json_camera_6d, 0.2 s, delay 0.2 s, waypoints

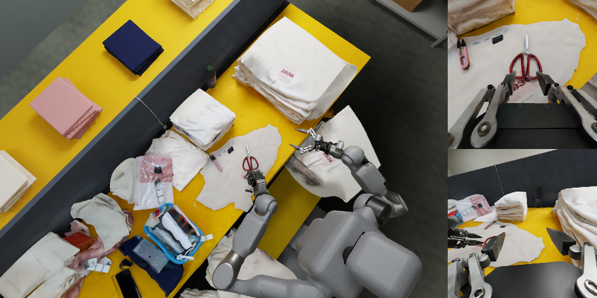R 365 -64 1277, -87 -33 36, 42 -89 20, 88. L 161 117 1371, -12 -49 86, 98 -18 4, 45. Camera 1428, 0 -20 -98
{"right": {"position": [0.365, -0.064, 1.277], "rotation": [-0.254, -0.328, -0.910, 0.418, -0.885, 0.203], "gripper": 0.088}, "left": {"position": [0.161, 0.117, 1.371], "rotation": [-0.139, -0.852, -0.504, 0.982, -0.183, 0.038], "gripper": 0.045}}

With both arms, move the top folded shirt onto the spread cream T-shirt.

{"right": {"position": [0.365, -0.064, 1.277], "rotation": [-0.254, -0.328, -0.910, 0.418, -0.885, 0.203], "gripper": 0.088}, "left": {"position": [0.158, 0.100, 1.397], "rotation": [-0.143, -0.846, -0.513, 0.981, -0.190, 0.039], "gripper": 0.045}}
